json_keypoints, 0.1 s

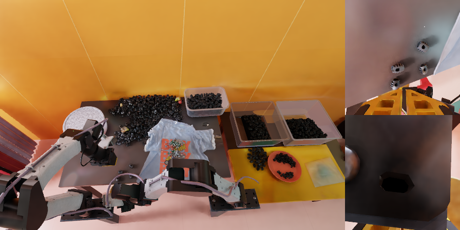R 32 198 -37, 1 64 -77, 98 16 14, 5. L 169 209 83, -6 -37 -93, -11 -92 37, 3. Camera -133 -35 885, 56 -4 -83, -6 -100 0
{"right": {"points": [30.5, 122.0, 55.8, 19.5, 196.3, -38.7, 44.0, 200.3, -35.0]}, "left": {"points": [176.8, 253.3, 194.3, 167.9, 198.6, 87.3, 170.4, 219.4, 78.8]}}

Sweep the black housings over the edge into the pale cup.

{"right": {"points": [30.5, 122.0, 55.7, 22.0, 196.8, -38.3, 41.5, 199.9, -35.4]}, "left": {"points": [195.5, 256.2, 157.9, 177.3, 184.1, 63.0, 180.9, 203.0, 50.7]}}
